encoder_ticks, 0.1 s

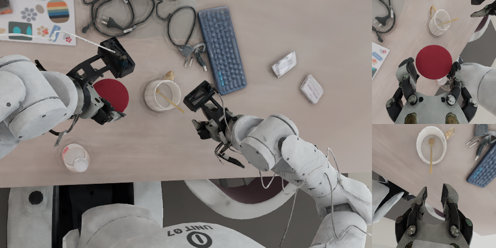R joints -51 -30 38 -132 -35 22 86, 288 -180 147, 16 14 -98, 65 -76 0, 35. L joints 54 -44 -47 -117 14 -3 -69, 327 71 191, 4 -62 -78, -76 -53 38, 85. Camera 307 201 877, -4 -42 -91, 3 -91 42
1464,1701,2481,547,1655,2294,3021,35,2666,1546,1512,722,2206,2013,1266,85

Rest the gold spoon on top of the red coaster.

1555,1646,2391,593,1654,2319,3023,28,2666,1546,1512,722,2206,2013,1266,45
